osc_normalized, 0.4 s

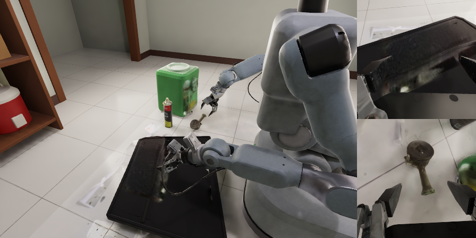R 378 -405 139, 40 0 -92, 84 -40 36, 77. L 411 194 218, 79 -15 -59, -17 -99 3, 101. Camera 115 732 852, 32 -77 -56, -93 -38 0

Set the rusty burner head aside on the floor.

[0.053, -0.074, -0.100, -0.068, 0.112, 0.142, -0.33, 0.000, 0.000, 0.000, 0.000, 0.000, 0.000, -1.00]
